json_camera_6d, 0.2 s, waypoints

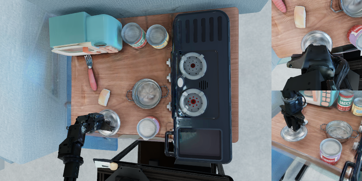R -103 107 724, 29 3 96, 93 23 -29, 16. Camera 739, -29 0 -96
{"arm": {"position": [-0.103, 0.107, 0.724], "rotation": [0.232, -0.972, -0.042, 0.928, 0.234, -0.290], "gripper": 0.016}}

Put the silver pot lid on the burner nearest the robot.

{"arm": {"position": [-0.077, 0.094, 0.690], "rotation": [0.241, -0.968, -0.064, 0.927, 0.249, -0.282], "gripper": 0.000}}
